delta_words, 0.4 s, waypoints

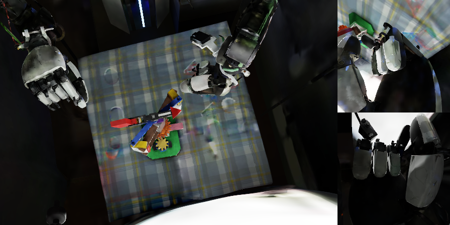R -193 814 190, 89 31 -33, -4 78 63, 4, tips 40 88 68, 40 58 73, 22 77 8, 37 76 -6, 51 75 -20. L 45 976 262, -70 39 -60, 37 92 16, 4, tips 44 -83 64, 42 -51 66, 27 -70 9, 41 -69 -5, 55 -66 -17. Camera 1104, 0 98 20, 100 0 0

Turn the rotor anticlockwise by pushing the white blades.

R right 0 tipaway 0 close 2t500501500i500500500 L right 24 up 2 near 48 tipaway 1 cw 8 tipright 2 close 2t500500500i500500500
